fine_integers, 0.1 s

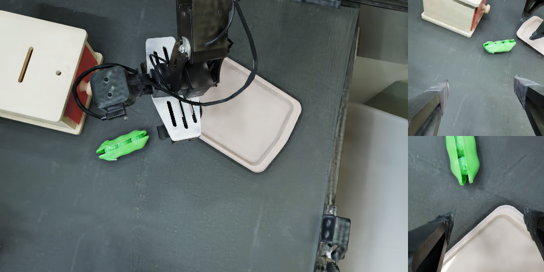R -6 -130 62, 32 17 -93, 43 -90 -2, 61. L 78 156 183, 21 -87 -45, -92 -33 21, 61. Camera -106 19 700, 4 -19 -98, -98 -19 0
-554,-12978,6213,-29189,-6573,-5386,6100,7811,15615,18301,18645,-11358,9530,6100

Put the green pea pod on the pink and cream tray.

785,-11447,7107,-28690,-7119,-6060,6100,7811,15615,18320,18640,-11356,9534,6100
